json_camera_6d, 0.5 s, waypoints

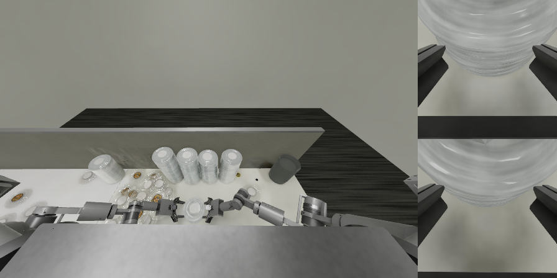R -31 518 846, -51 51 69, 12 -75 65, 74. L -184 517 853, 63 46 62, 8 76 -64, 74. Base. Camera 1042, 0 -71 -71
{"right": {"position": [-0.031, 0.518, 0.846], "rotation": [-0.850, -0.413, -0.326, 0.117, -0.752, 0.649], "gripper": 0.074}, "left": {"position": [-0.184, 0.517, 0.853], "rotation": [0.768, -0.462, -0.443, 0.084, 0.760, -0.645], "gripper": 0.074}, "base": [0.000, 0.000, 0.000]}

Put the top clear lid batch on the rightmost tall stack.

{"right": {"position": [-0.031, 0.505, 0.830], "rotation": [-0.856, -0.401, -0.326, 0.108, -0.755, 0.647], "gripper": 0.074}, "left": {"position": [-0.183, 0.504, 0.836], "rotation": [0.773, -0.455, -0.441, 0.080, 0.760, -0.645], "gripper": 0.074}, "base": [0.000, 0.000, 0.000]}
